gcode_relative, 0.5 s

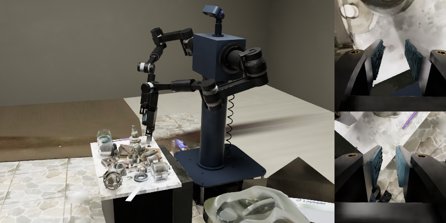R 397 -174 95, 24 26 -94, 59 -80 -7, 18. L 417 -37 31, 11 -6 -99, -51 -86 0, 31. Camera 951 1737 894, -32 -88 -34, -94 34 0

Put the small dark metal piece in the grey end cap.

T1 G91 G1 X0.0 Y0.0 Z0.0 A0.0 B0.0 C0.0 S18.7
T2 G91 G1 X4.2 Y6.0 Z1.8 A0.0 B0.0 C0.0 S31.7
